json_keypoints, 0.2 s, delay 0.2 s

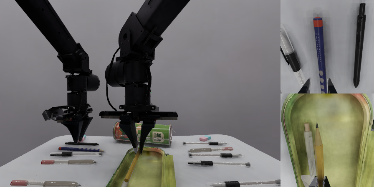R 302 4 58, 0 0 -100, -15 -99 0, 7. L 428 193 40, 0 0 -100, 99 -14 0, 18. Camera -28 -8 190, 100 2 -3, 2 -100 -1
{"right": {"points": [301.7, 3.8, 177.7, 303.7, 17.0, 57.8, 299.7, -9.2, 57.7]}, "left": {"points": [427.8, 192.9, 160.2, 446.8, 190.4, 40.2, 409.0, 195.8, 40.2]}}

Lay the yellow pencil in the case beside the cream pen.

{"right": {"points": [301.8, 7.5, 146.7, 304.1, 18.7, 26.7, 300.8, -3.4, 26.7]}, "left": {"points": [430.8, 192.3, 136.0, 451.8, 188.1, 15.9, 408.0, 194.3, 16.1]}}
